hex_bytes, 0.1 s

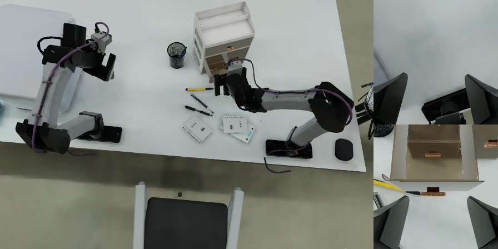R 186 928 551, -24 44 87, 96 -3 29, 86. L -317 817 528, 28 83 49, 87 0 -49, 86. Camera 1036, 2 94 35, 100 -2 0

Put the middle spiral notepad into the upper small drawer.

7FB77076689F80F826000800800800800800800002
